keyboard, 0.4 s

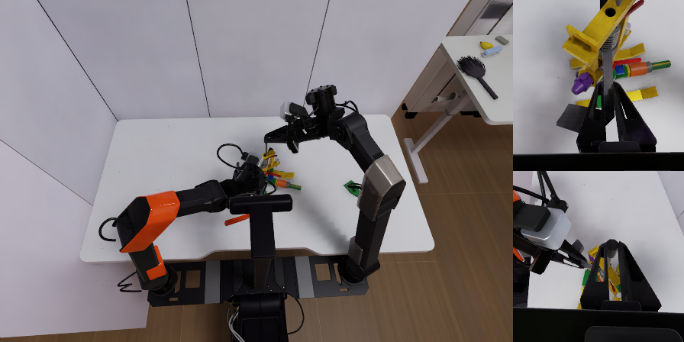R 43 631 463, -88 46 10, 12 2 99, 12. L 10 765 414, 33 63 71, 90 0 -43, 10. Camera 921, 1 87 49, 100 -1 0

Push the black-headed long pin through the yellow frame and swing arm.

R> d1 f1 w2 j2 x12 L> x10
